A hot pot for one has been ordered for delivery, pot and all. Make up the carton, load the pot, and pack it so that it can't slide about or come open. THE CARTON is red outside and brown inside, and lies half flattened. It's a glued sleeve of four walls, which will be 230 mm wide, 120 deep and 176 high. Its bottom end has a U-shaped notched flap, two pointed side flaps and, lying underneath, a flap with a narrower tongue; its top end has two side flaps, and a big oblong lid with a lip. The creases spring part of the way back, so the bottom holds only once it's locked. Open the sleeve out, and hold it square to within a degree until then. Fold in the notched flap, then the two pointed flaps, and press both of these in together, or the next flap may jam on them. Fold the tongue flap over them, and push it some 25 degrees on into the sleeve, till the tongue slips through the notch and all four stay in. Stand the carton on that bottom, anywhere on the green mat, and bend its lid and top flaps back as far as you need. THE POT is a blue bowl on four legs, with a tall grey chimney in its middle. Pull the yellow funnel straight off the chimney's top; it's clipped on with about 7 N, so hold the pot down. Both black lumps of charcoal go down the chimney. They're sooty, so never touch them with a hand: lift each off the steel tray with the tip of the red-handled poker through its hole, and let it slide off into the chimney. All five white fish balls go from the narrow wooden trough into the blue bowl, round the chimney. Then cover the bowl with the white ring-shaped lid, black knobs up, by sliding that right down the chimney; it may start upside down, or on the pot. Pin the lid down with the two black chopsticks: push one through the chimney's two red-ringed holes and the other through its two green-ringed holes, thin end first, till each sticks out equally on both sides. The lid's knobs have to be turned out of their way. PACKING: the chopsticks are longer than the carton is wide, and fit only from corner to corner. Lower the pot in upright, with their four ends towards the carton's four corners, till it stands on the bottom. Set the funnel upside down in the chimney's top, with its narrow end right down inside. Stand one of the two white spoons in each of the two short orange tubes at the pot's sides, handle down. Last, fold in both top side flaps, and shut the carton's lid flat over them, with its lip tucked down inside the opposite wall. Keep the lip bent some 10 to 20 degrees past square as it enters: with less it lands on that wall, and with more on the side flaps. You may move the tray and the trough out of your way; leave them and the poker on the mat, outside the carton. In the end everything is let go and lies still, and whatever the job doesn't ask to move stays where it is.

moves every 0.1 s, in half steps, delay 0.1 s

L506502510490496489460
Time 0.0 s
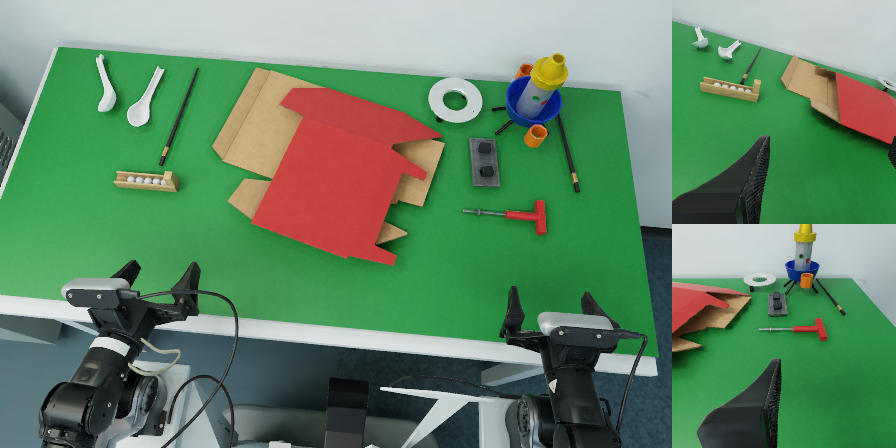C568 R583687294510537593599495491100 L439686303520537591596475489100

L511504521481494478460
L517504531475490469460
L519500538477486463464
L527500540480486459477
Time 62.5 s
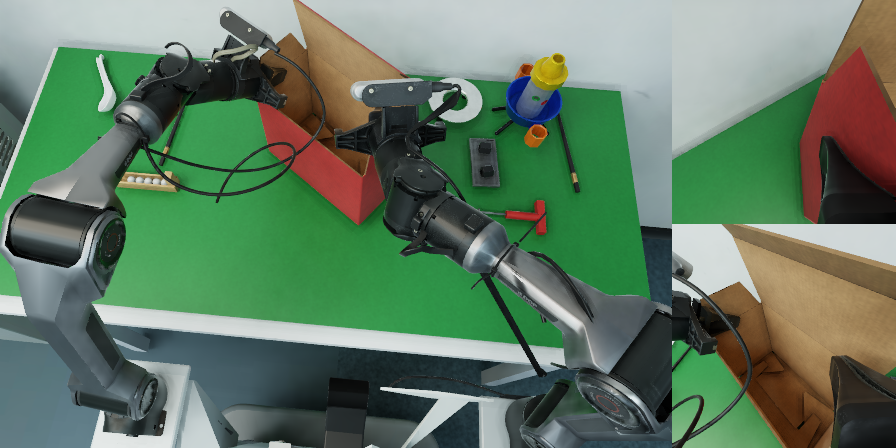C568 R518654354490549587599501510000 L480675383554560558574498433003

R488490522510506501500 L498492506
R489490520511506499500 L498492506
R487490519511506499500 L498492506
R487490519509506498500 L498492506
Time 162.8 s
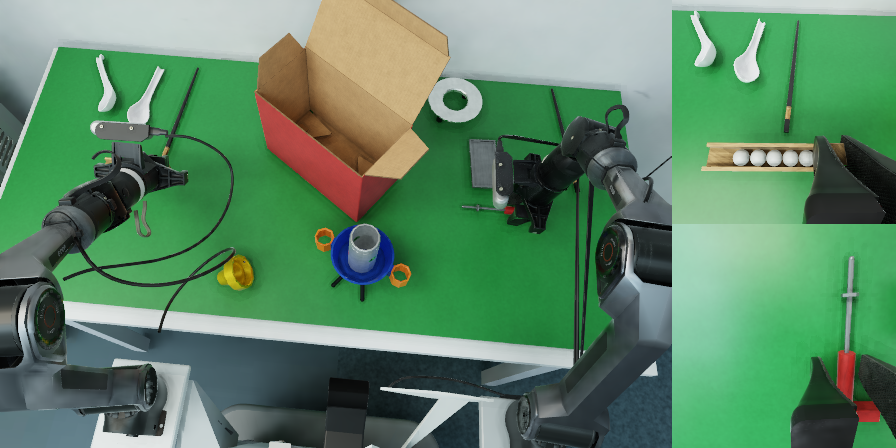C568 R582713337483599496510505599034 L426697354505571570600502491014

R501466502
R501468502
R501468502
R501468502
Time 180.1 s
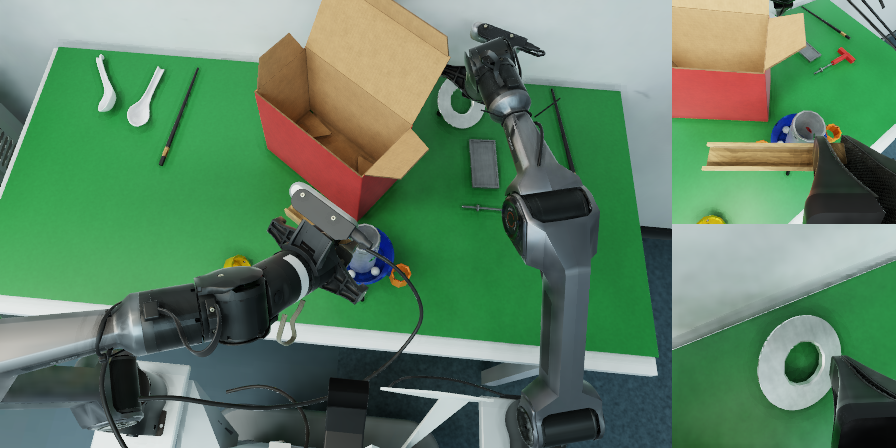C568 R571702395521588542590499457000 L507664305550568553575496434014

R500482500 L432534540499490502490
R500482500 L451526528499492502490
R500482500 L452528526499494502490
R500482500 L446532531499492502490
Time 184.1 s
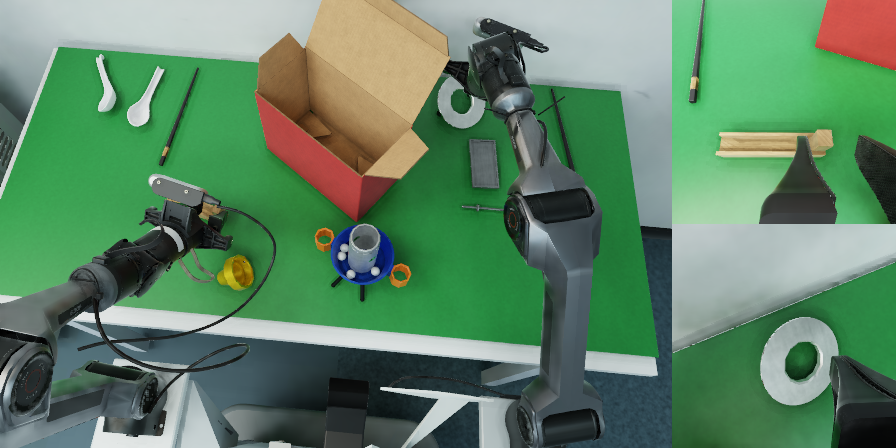C568 R571699395520588542590500457000 L449703333525569568593501464042

L490498477495498503500
L490498477495498503500
L489498479493498502500
L490498477495498503500
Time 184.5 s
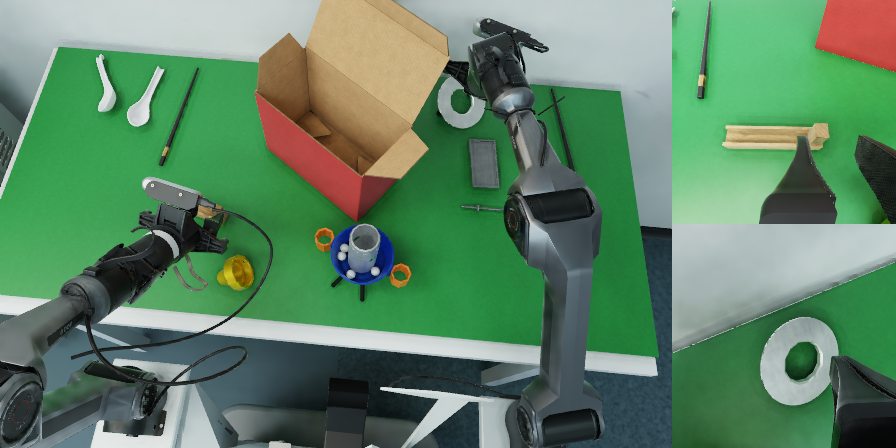C568 R571699395520588542590500457000 L448701331525569568594501465042

L491502481
L490506485
L492510490
L494510490
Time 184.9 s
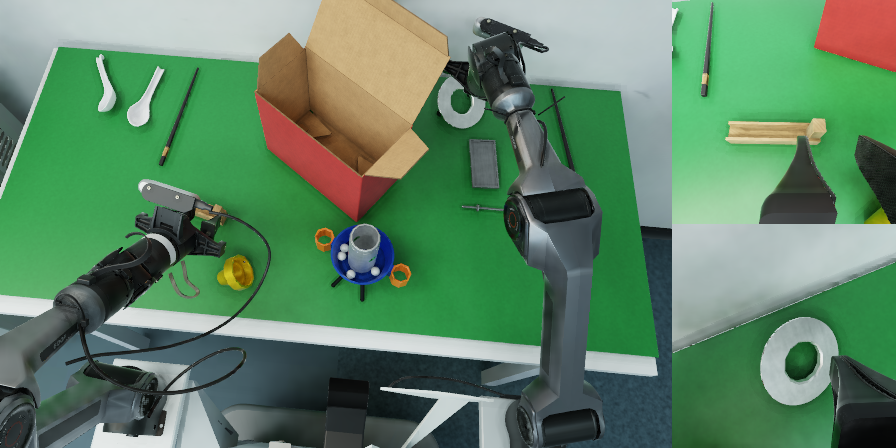C568 R571699395520588542590500457000 L448700329524569568594502465042

L494510492
L494510492
L494510492
L494510492
L494510492
L494510492
L494508492
L497506495
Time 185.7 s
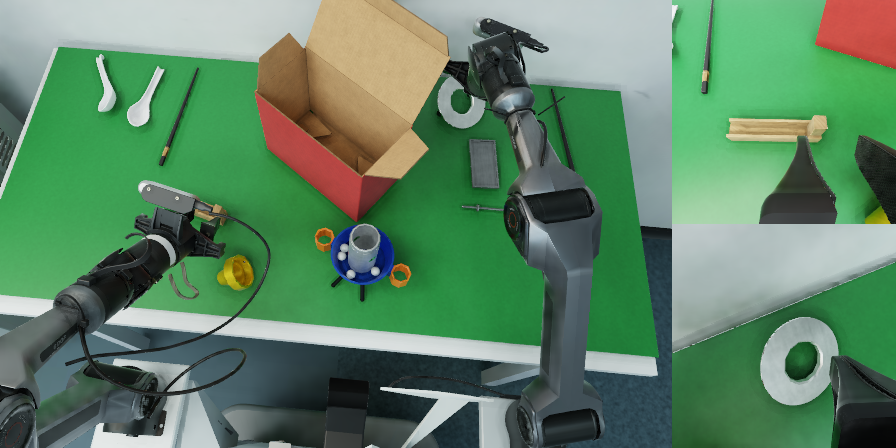C568 R571699395520588542590500457000 L447700329524570567594502465042

L499502498
hold
hold
R489500501499488510540
R477500500499478520540
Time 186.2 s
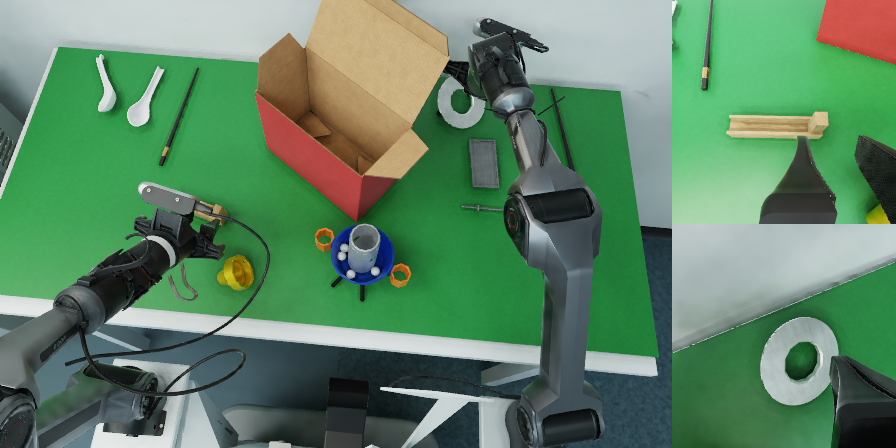C568 R571699395519588542591500458005 L447701328523571567594502465042

R467502501499468529536
R461506500498466531517
R461508500501466529505
R465508499502470525500
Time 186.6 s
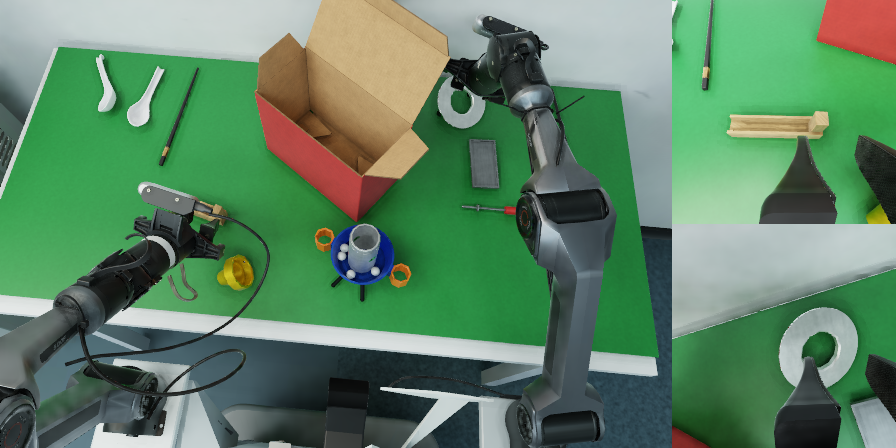C568 R566698395499590543595515471046 L447701328523571567594502465042

R471506501503474521500
R481506501503484513500
R484506500501486513500
R482508499502484515500
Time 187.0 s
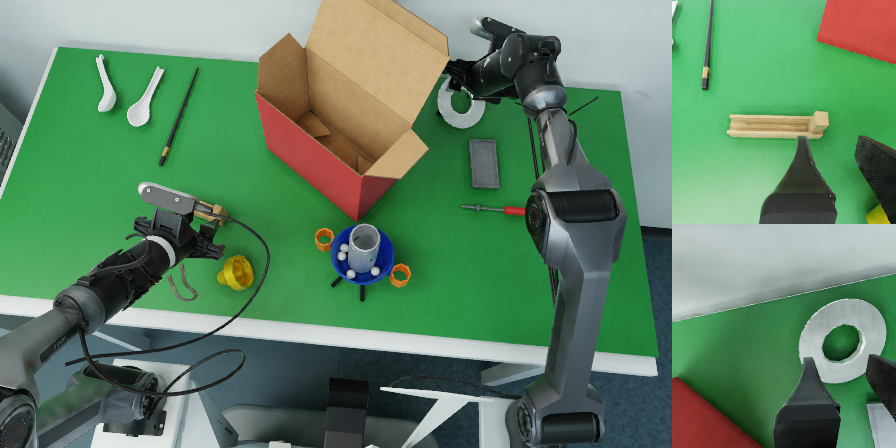C568 R562698394484589542595526483046 L447701328523571567594502465042

R480508499502482517500
R482510499502484515500
R488510499499490510500
R492514498499494504500
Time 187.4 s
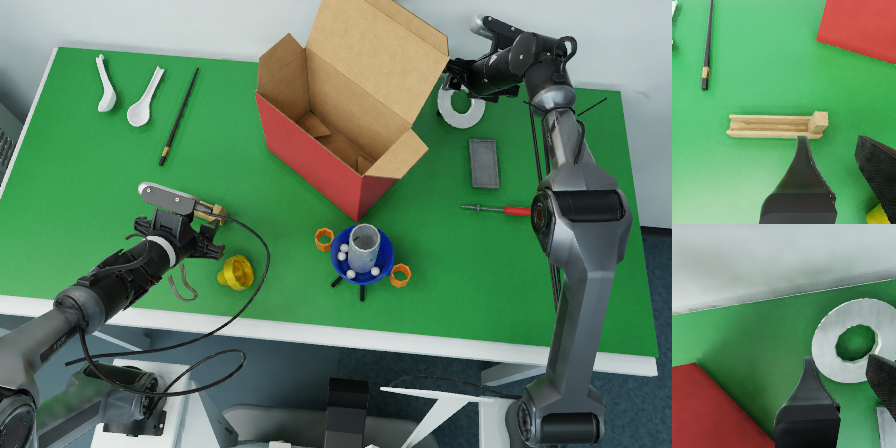C568 R559697395473586542594534491046 L447701328523571567594502465042

R497516497
R499518498
R499518498
R499518498
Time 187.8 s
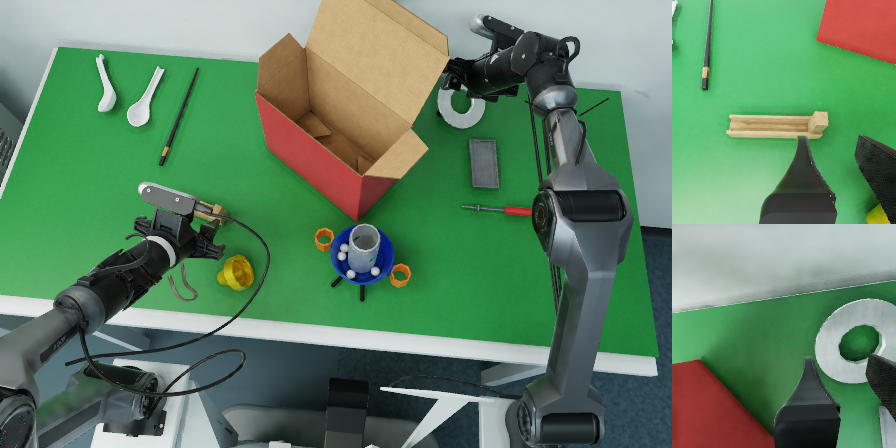C568 R559697394471586542593535492046 L447701328523571567594502465042

R499518498
R499518498
R498514499
R499512502
R498512501
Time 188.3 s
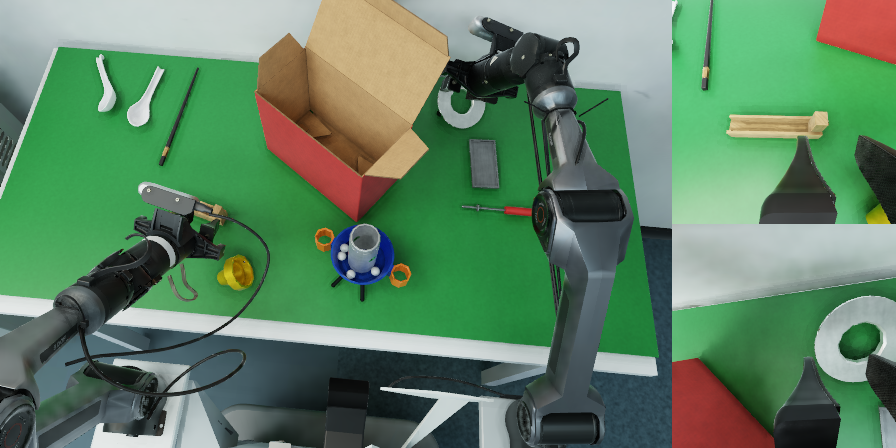C568 R559698394471586541593535492046 L447701328523571567594502465042

R498510501
R499510502
R498510501
R498510501
R499510502
R499510502
R499510502
R498510501
R498510501
R498510501
R499510502
R499510502
R499510502
R498510501
R491534512
R484556523
R477572531499498502500
R474574535
R474550526
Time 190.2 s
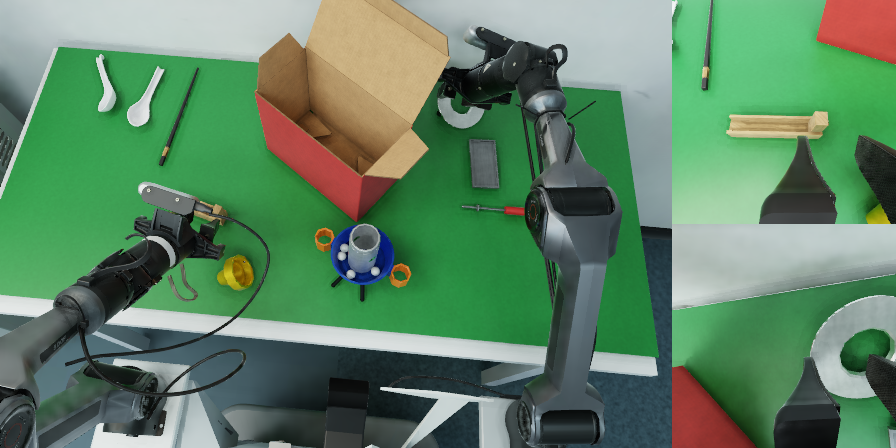C568 R558707397471587540593535491046 L447701328523571567594502465042

R478526519
R485510510
R488506505
R489504501500498500460
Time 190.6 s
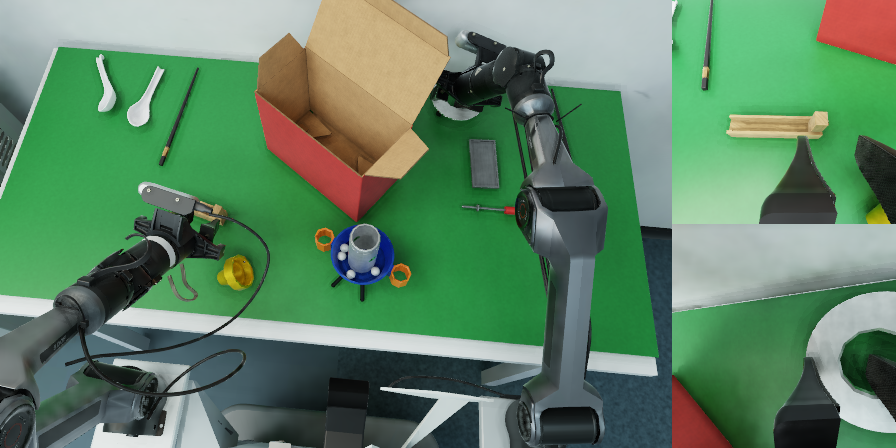C568 R557711399471587540593535492046 L447701328523571567594502465042

R489504501500498500460
R489504501500498500467
R492508500498500499487
R493512496
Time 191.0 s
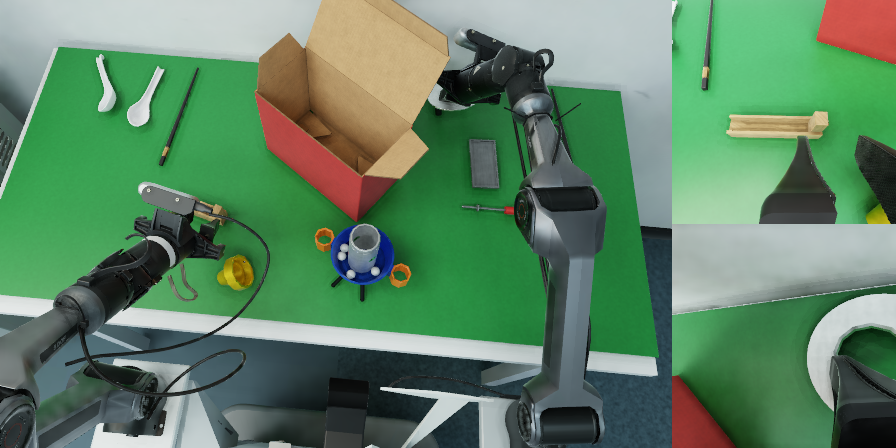C568 R556710400470586542593536493000 L447701328523571567594502465042

R495512497
R495512497
R495480495
R495452495
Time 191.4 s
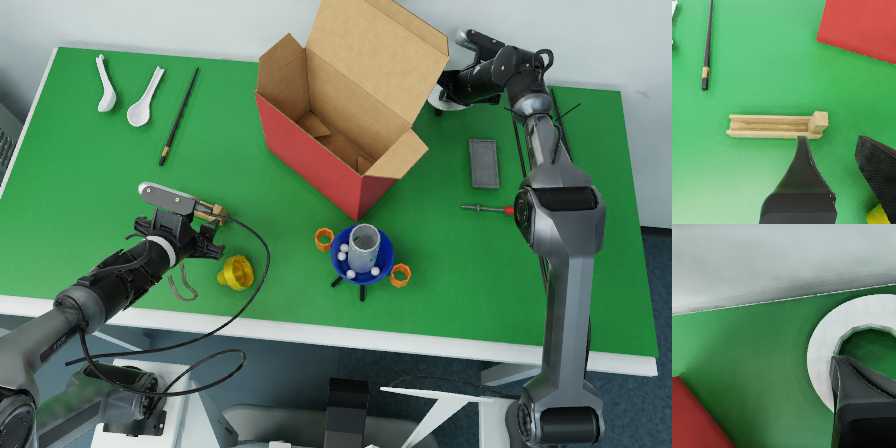C568 R556710400470586541593536492000 L447701328523571567594502465042

R495426495
R497412495
R498442493
R498478491
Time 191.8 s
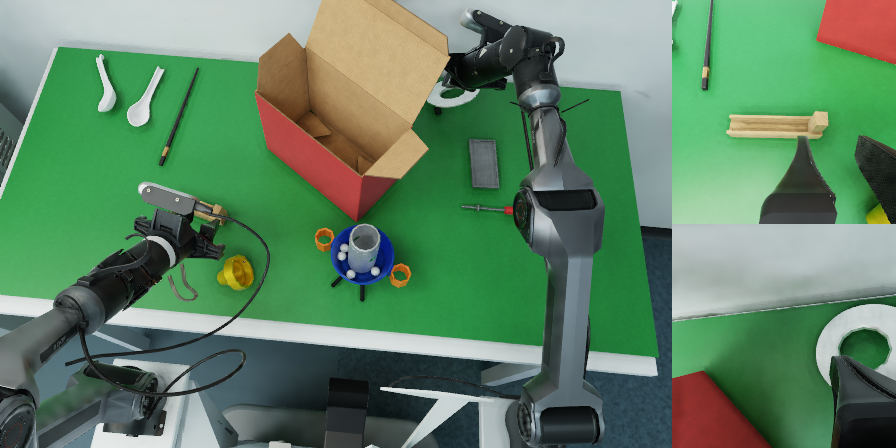C568 R555698400469585542593537492000 L447701328523571567594502465042

R498504493
R499508498
R499506498
R499506498
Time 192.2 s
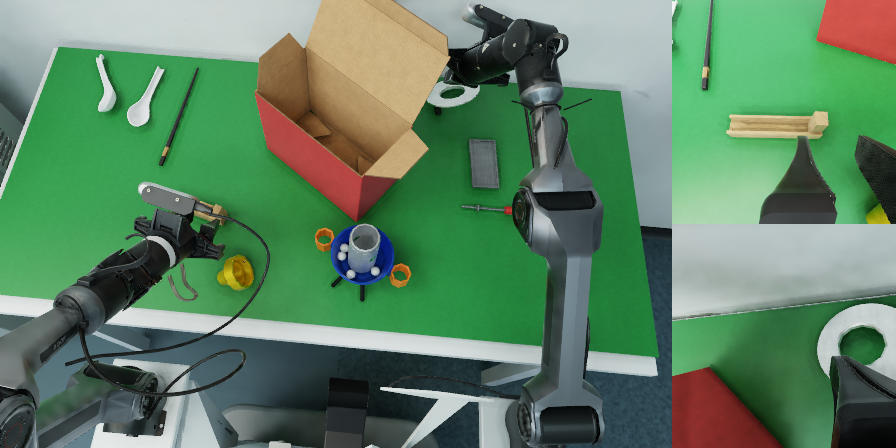C568 R555696400469586541593537492000 L447701328523571567594502465042

R496504499
R496504499
R496504499
R499504498
hold
R498504499
hold
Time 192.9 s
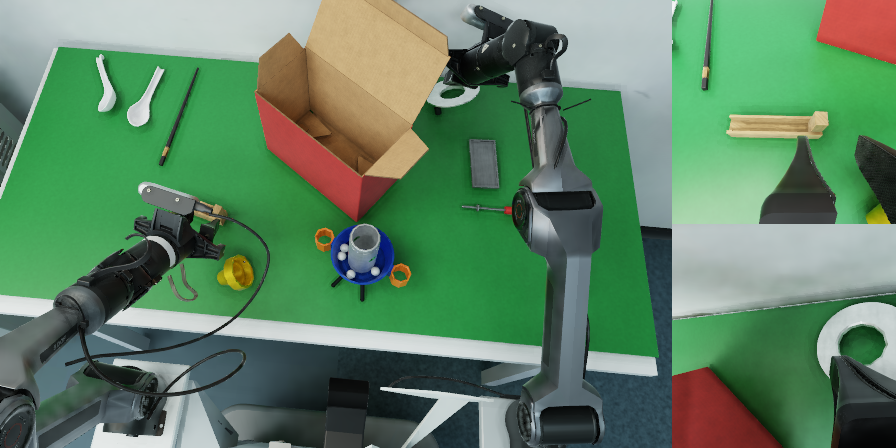C568 R555697400469586540593537492000 L447701328523571567594502465042

hold
R496502499
R497502497
R499502498
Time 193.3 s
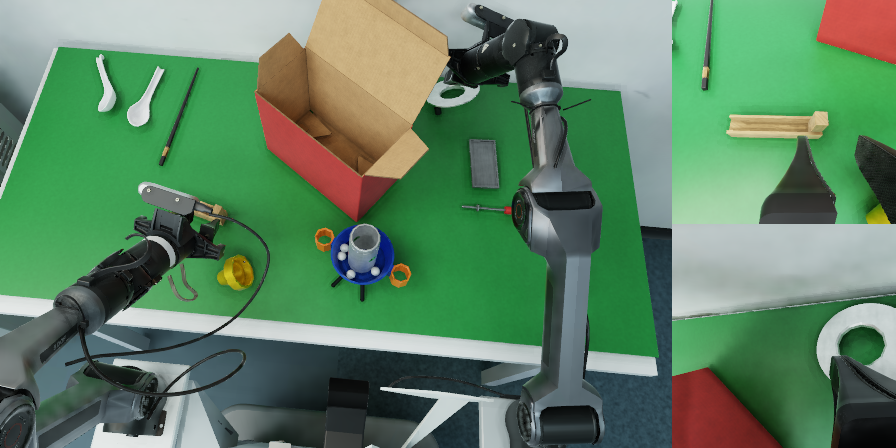C568 R555697400469586541593537492000 L447701328523571567594502465042

R496502499
R496502499
hold
hold
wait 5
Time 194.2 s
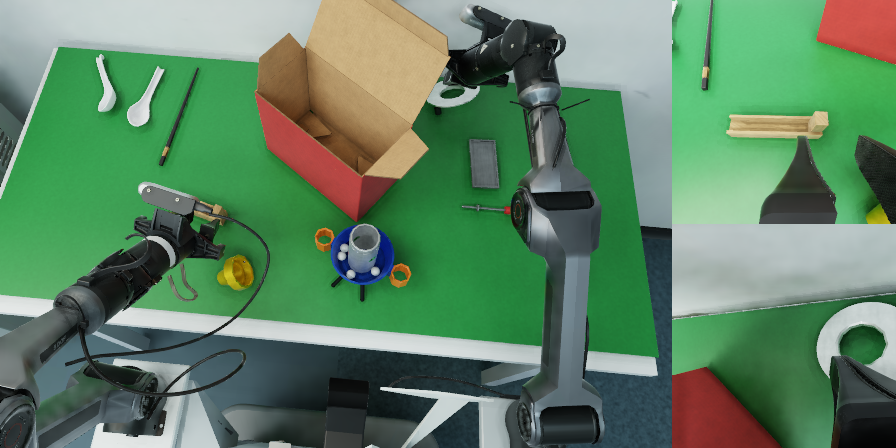C568 R555697399470587540593536492000 L447701328523571567594502465042

hold
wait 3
R503498505501506513530
R504500507502514525530
R504498509501520533520
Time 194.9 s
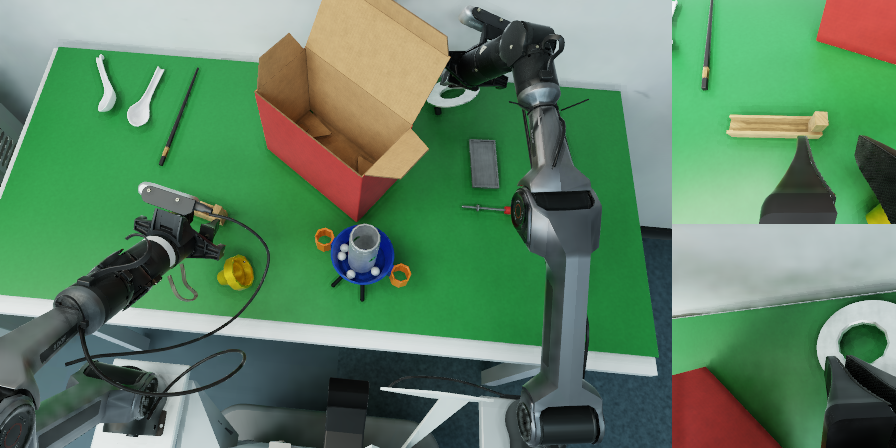C568 R555698399469586540592538491017 L447701328523571567594502465042

R511494511504526538500
R514488510504528538500
R514484510504528538500
R517480505505528536500
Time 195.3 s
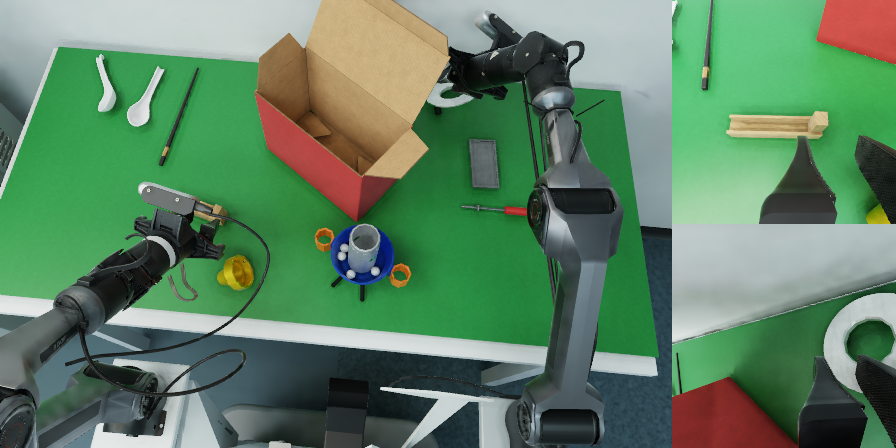C568 R556699400459580545581554479029 L447701328523571567594502465042

R518478501505528536500
R527476493503530534500
R535476486501532533500
R544486476499532529500
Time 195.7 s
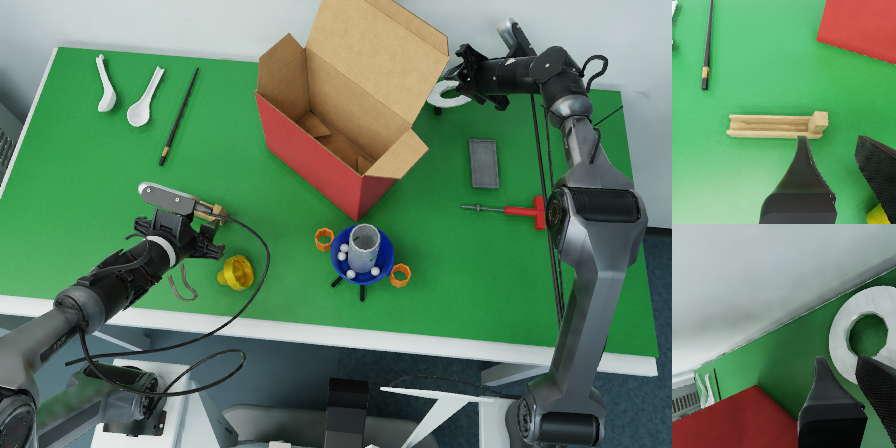C568 R558697398453571552565568466029 L447701328523571567594502465042

R545496472498528524500
R542502476497524520500
R534508482498518516500
R526510488499516512500
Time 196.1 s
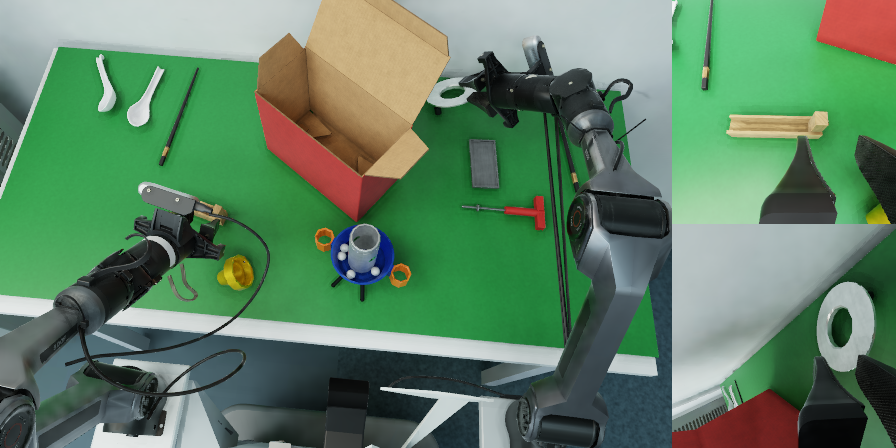C568 R565697394453567557550574455029 L447701328523571567594502465042

R519510492499512510500
R516508496500510508500
R516508496500510508500
R516508496500510506500
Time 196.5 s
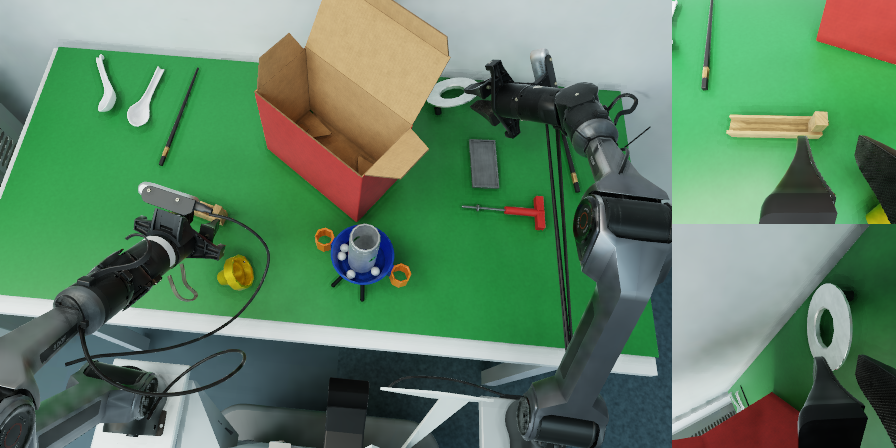C568 R567699392454566559544575450029 L447701328523571567594502465042

R516508496500508506500
R515506498500508506500
R512500501501506504500
R510496503
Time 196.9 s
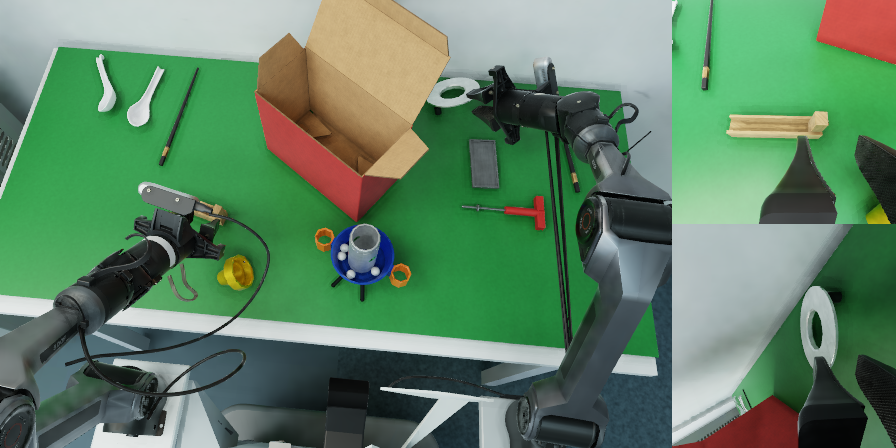C568 R568702390455565560540576448029 L447701328523571567594502465042

R508494502
R508494502
R506496502
R506496502
R506496502
R505494503
R507494504
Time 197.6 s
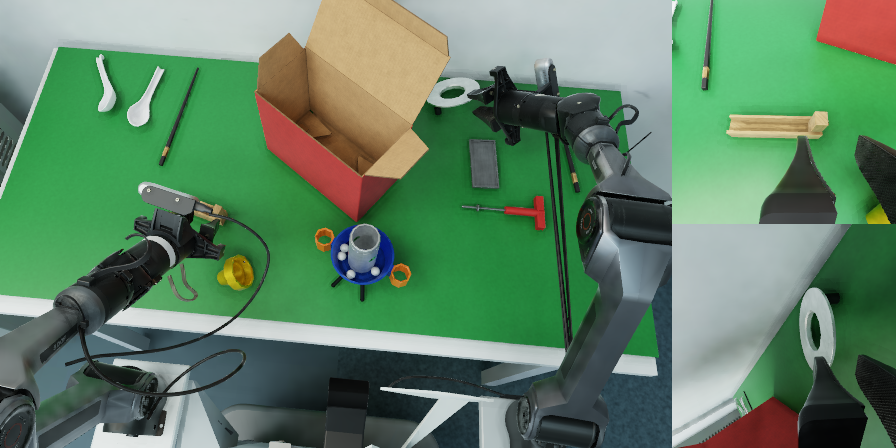C568 R569702390455565561539576447029 L447701328523571567594502465042

R506494502
R506494502
R503496503
R503496503
R504496501
R504496501
R503496503
R503496503
R504496501
R504496501
R503496503
R503496503
R504496501
R506496502
R504498501
R504498501
R493510517
R485522531501502502500
R478532546503504505500
R470538550503504505500
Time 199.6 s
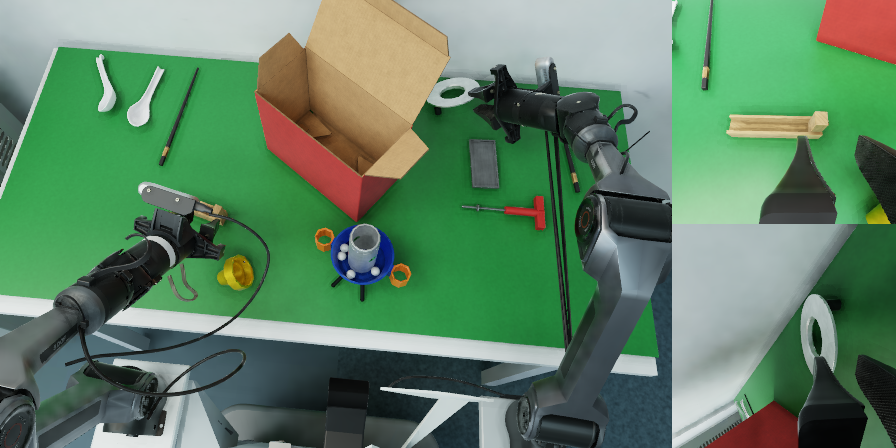C568 R569703393456565562538576448029 L447701328523571567594502465042

R473528538501504504500
R481516526
R490506516
R496502509
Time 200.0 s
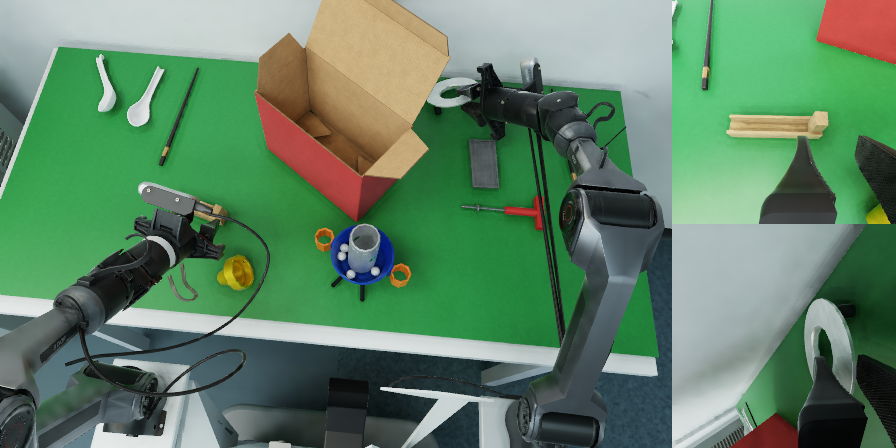C568 R565708398456564563536577447029 L447701328523571567594502465042

R498502508502500501470
R498502506502500501470
R497500505502500501485
R497502505501500502491
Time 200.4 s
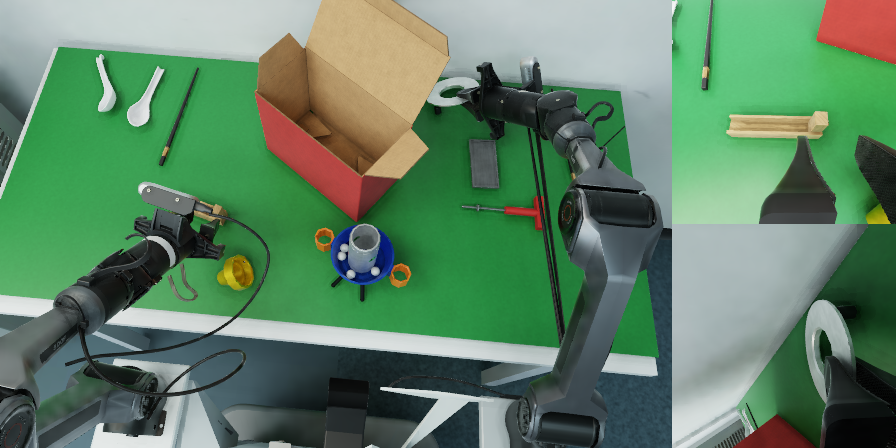C568 R565708398456564563536577447010 L447701328523571567594502465042

R498502506501500502490
R498502506499500502491
R497470503
R495440503
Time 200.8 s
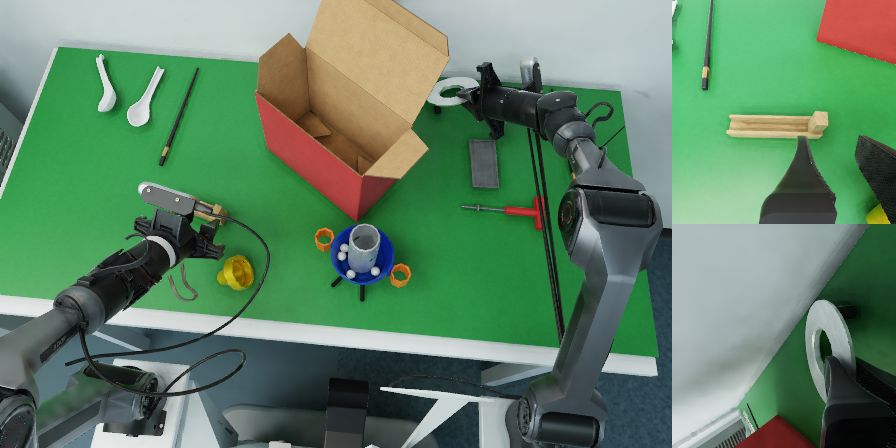C568 R565708398456564563535577447010 L447701328523571567594502465042

R496414501
R495394503
R495414505506496500491
R495446505506496502490
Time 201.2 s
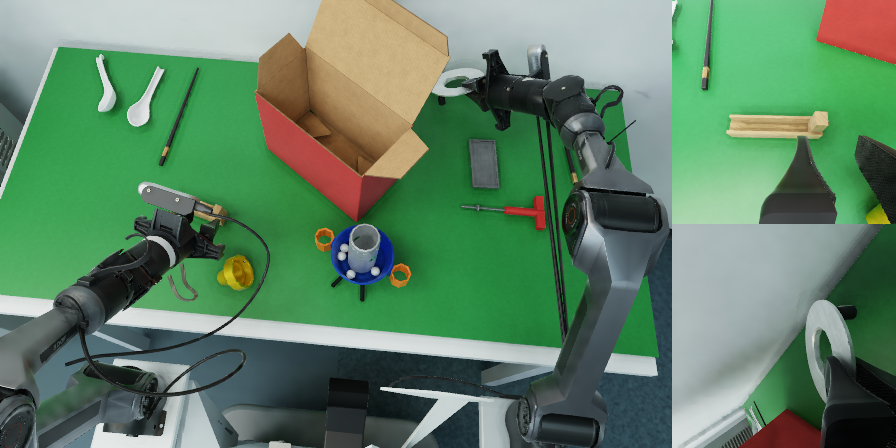C568 R566700398457565563535576445010 L447701328523571567594502465042

R493472502
R493482502
R495482503
R495482503
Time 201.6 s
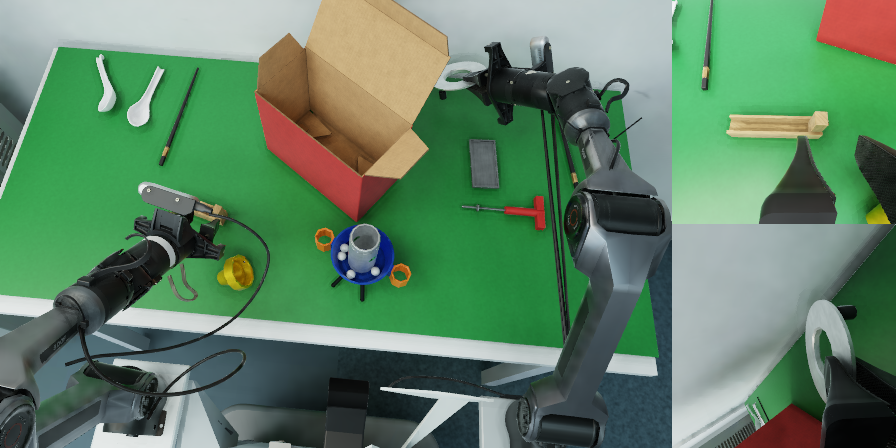C568 R565696398456565563535576446010 L447701328523571567594502465042

R495482503
R495482503
R495482503
R495482503
R495484505
R497484505
R498486506
R499486504
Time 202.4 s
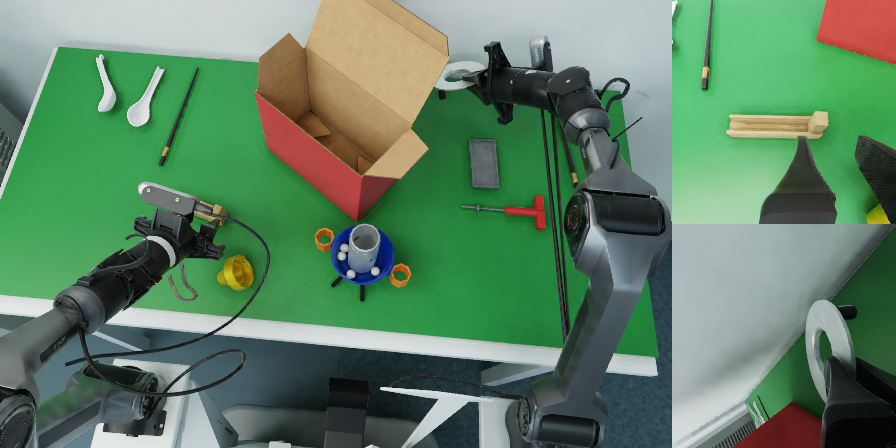C568 R565695398455564562535576446010 L447701328523571567594502465042

R497488503
R497488503
R497488503
R497488503
R497488503
R499488504
R499490504
R498494501
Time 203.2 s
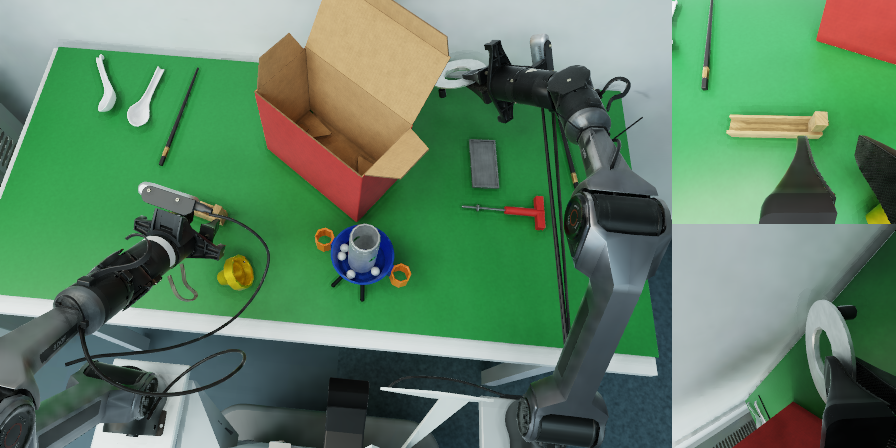C568 R565694398455564563536577447010 L447701328523571567594502465042

hold
hold
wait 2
R498488483499500487491 L518480488501500496494
R496476468500498477491 L536458474502498492494
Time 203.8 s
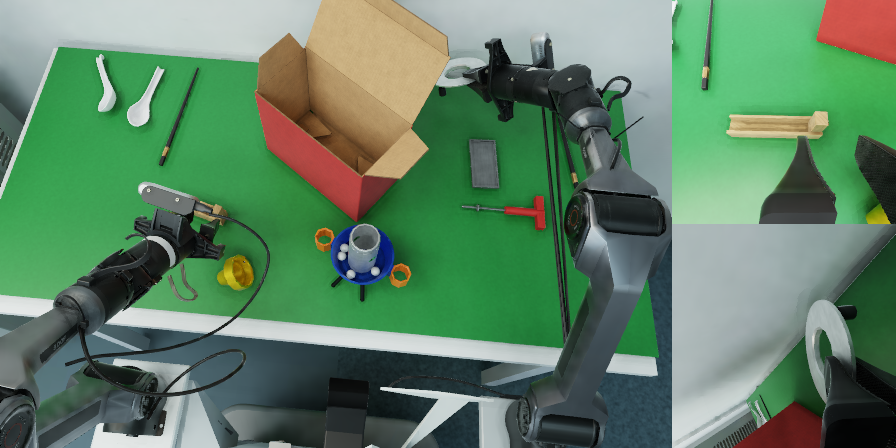C568 R565693398455563563536577447010 L447700328523571567594502465041

R499474458499498471491 L542448468502498492500
R498474454500498467491 L542442466501498490500
R501478451501498465491 L542436468499498487500
R502482453503498466491 L542436468498498485500
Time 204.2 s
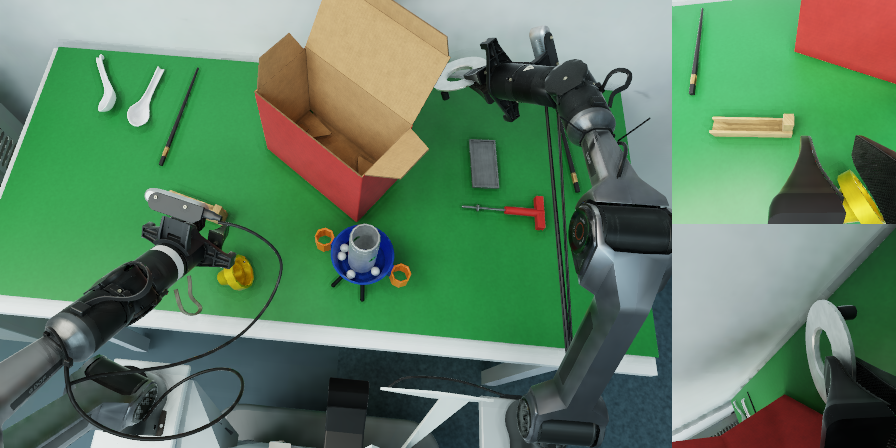C568 R563687392463569562548572450010 L454693322527568568594499465037

R502480453505498466491 L542434466496502482500
R504478453507498467491 L543432464494504482500
R504478455506498469491 L540434465494506482500
R504476455507496467491 L543432464495508480500
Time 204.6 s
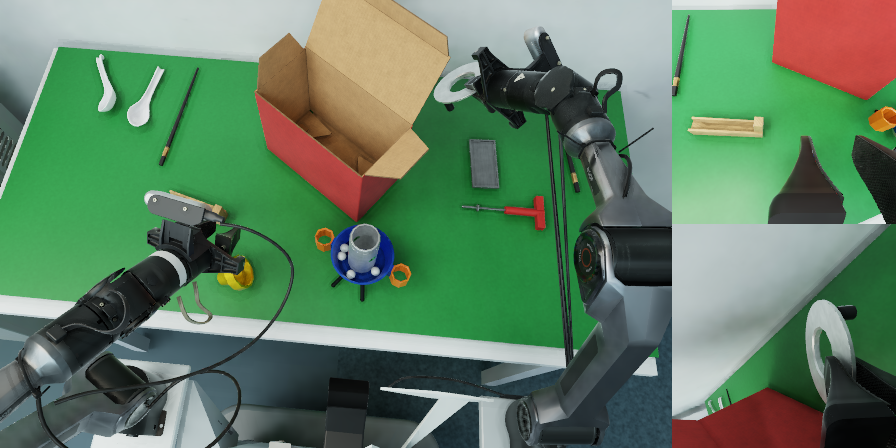C568 R562681383473573563561564453010 L461682316534567566593488464037

R504476455509494467491 L543430462495510478500
R503476457509494467491 L543430464495512478500
R501476459511492468491 L543430464494514476500
R499474458513492466491 L545428462495516474500
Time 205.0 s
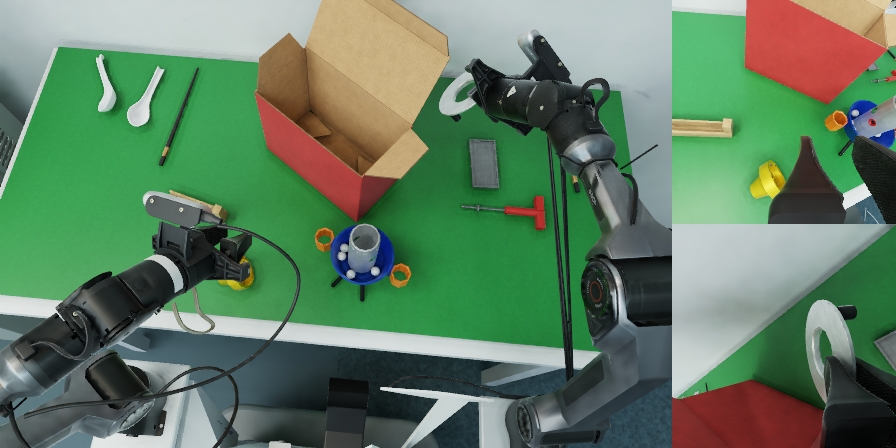C568 R561676375482574565573554458010 L468672310545564562589476460037

R500476463513490468491 L543434464494514476500
R498474462513488468491 L543432464496516474500
R496470462513486466491 L545428464496516470500
R496476470512488472491 L539438471498514475500
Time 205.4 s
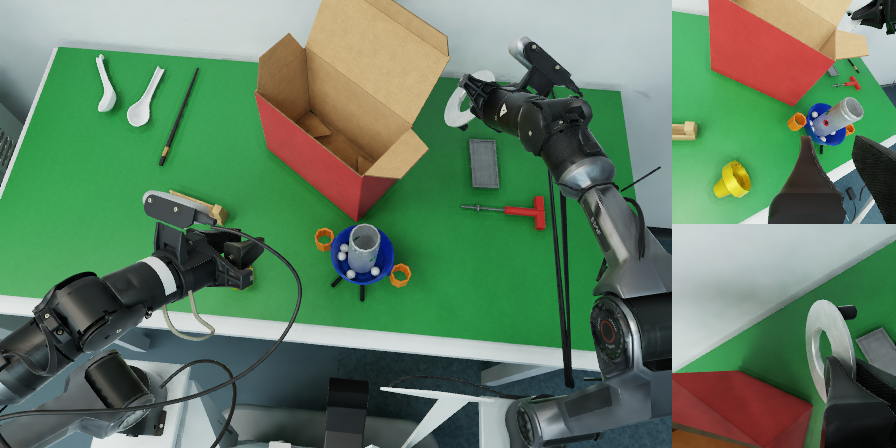C568 R560670367490573568584543466010 L475662304559559556581463454037

R492474467512484470491 L541436470499516473500
R491474463513480468491 L544432468500516469500
R493482471509484473491 L536442474501514473500
R494480469510482472491 L540436475502514469500
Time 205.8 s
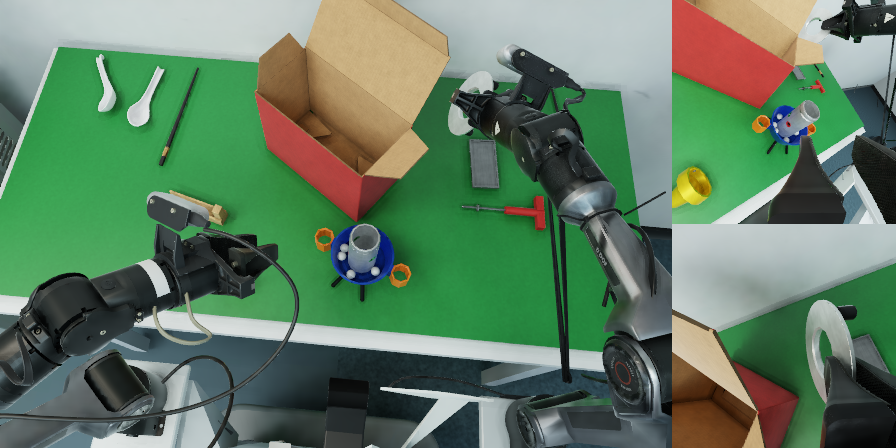C568 R558665361494570572592531477010 L481654299571551549570450450037

R491478464511480468491 L544428474503514466500
R488474458512474462491 L534438482503510472500
R488470458515470460491 L519456492505506483500
R491470463515468460491 L508474502504502491500
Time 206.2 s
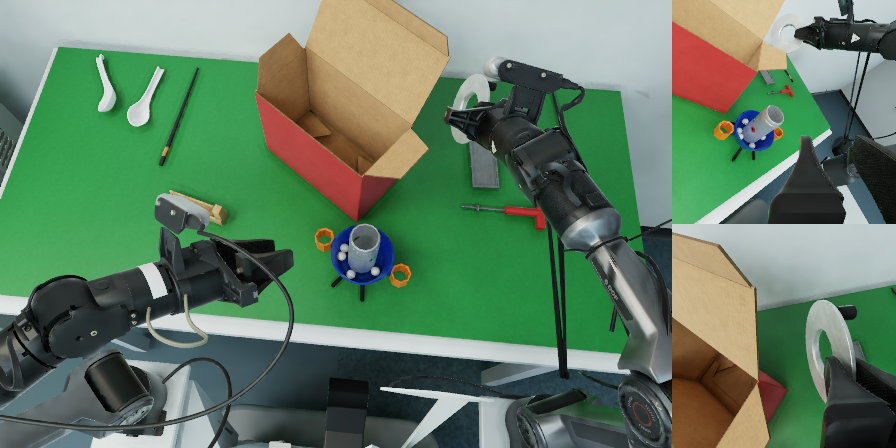C568 R555659354496566575598517490010 L487646294581541543559440446037

R491472464514466462491 L503482505505500495500
R490474466514464462491 L500484506505498495500
R490476466512462464491 L500484506505498497500
R487478470513462466491 L500486508
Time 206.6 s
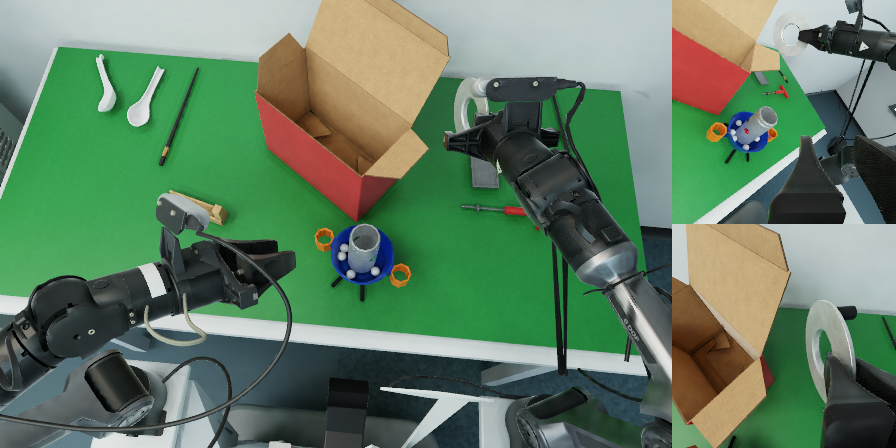C568 R554653348493561579600498510010 L488645294582539542557439445037

R485478471513462468491 L500488506
R482482475514460471491 L500486506
R481482476516460471491 L500486506
R478484480517460474491 L500486506
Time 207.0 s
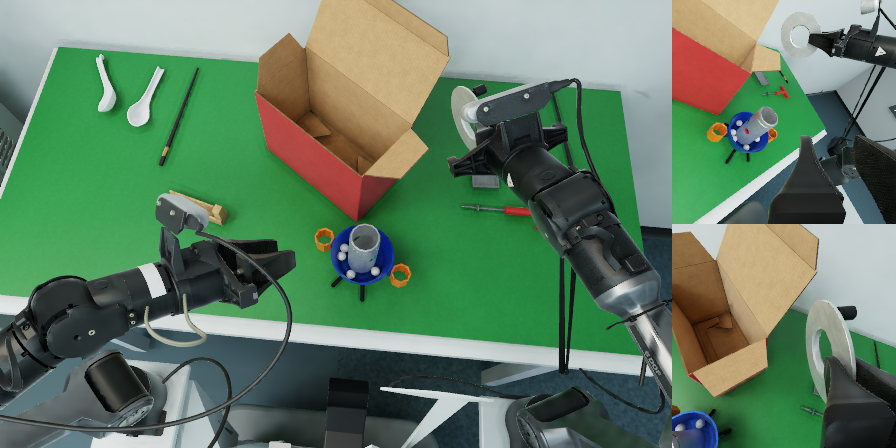C568 R552649342486558580593480531010 L488645294582539542557439445037

R478486480517460475491 L500486506
R478488482519462474491 L500486506
R474490483519462474491 L500486506
R471492484521464475491 L500486506
